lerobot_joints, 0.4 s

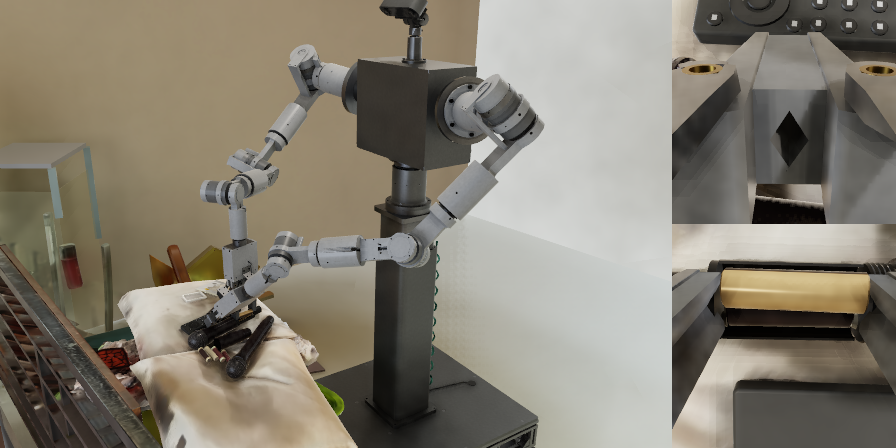R joints 146 -96 -111 -47 21 97 -67, 544 -94 95, -1 0 -100, 96 29 -1, 50. L joints 44 100 -50 -42 -54 34 36, 649 -69 105, 25 -71 -66, -94 -33 0, 0. Torso joints 86. Base. Camera 1174 1423 947, -49 -80 -34, -85 53 0
{"right_j1.pos": 146.3, "right_j2.pos": -96.3, "right_j3.pos": -111.0, "right_j4.pos": -46.7, "right_j5.pos": 21.3, "right_j6.pos": 96.7, "right_j7.pos": -67.5, "right_grip.pos": 67, "left_j1.pos": 43.8, "left_j2.pos": 100.1, "left_j3.pos": -49.9, "left_j4.pos": -41.7, "left_j5.pos": -53.8, "left_j6.pos": 34.2, "left_j7.pos": 36.0, "left_grip.pos": 0, "t1.pos": 85.9, "forward.pos": 0.0, "left.pos": 0.0, "turn_left.pos": 0.0}

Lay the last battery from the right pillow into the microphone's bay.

{"right_j1.pos": 146.2, "right_j2.pos": -96.4, "right_j3.pos": -111.1, "right_j4.pos": -46.3, "right_j5.pos": 21.2, "right_j6.pos": 96.1, "right_j7.pos": -67.5, "right_grip.pos": 59, "left_j1.pos": 43.9, "left_j2.pos": 100.1, "left_j3.pos": -49.9, "left_j4.pos": -41.7, "left_j5.pos": -53.7, "left_j6.pos": 34.3, "left_j7.pos": 35.9, "left_grip.pos": 0, "t1.pos": 85.9, "forward.pos": 0.0, "left.pos": 0.0, "turn_left.pos": 0.0}
